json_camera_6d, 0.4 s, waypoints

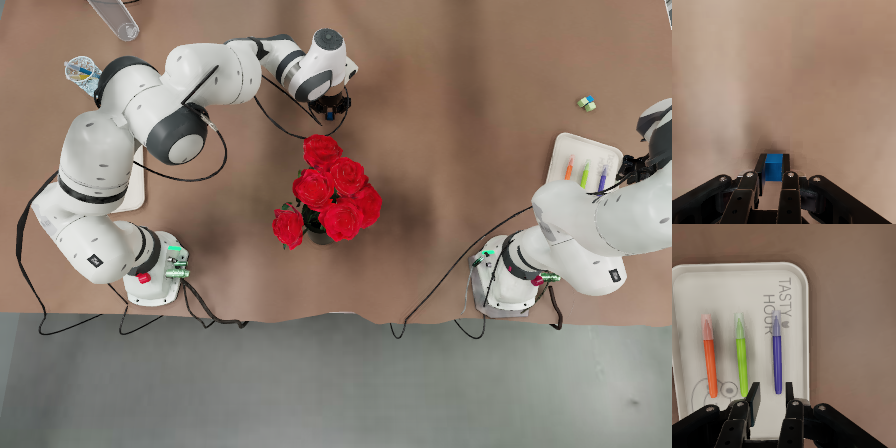R 839 -133 1067, 0 23 97, 94 33 -7, 29. L -20 -359 1214, -1 23 97, 100 1 1, 19. Camera 1122, 0 -23 -97
{"right": {"position": [0.839, -0.133, 1.067], "rotation": [0.337, -0.916, 0.216, 0.942, 0.329, -0.074], "gripper": 0.029}, "left": {"position": [-0.020, -0.359, 1.214], "rotation": [0.010, -0.974, 0.228, 1.000, 0.012, 0.005], "gripper": 0.019}}

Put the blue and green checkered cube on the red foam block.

{"right": {"position": [0.840, -0.133, 1.068], "rotation": [0.338, -0.916, 0.216, 0.941, 0.330, -0.074], "gripper": 0.030}, "left": {"position": [-0.031, -0.371, 1.157], "rotation": [0.010, -0.974, 0.228, 1.000, 0.012, 0.005], "gripper": 0.000}}
